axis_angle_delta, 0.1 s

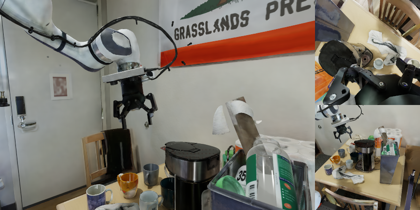R 563 30 392, -6 -32 -94, -65 73 -21, 88. Camera 252 -466 540, 62 78 -12, 78 -62 0

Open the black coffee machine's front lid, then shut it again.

position: 3.7 1.0 -0.4; rotation: -0.53 0.47 0.70 10.5
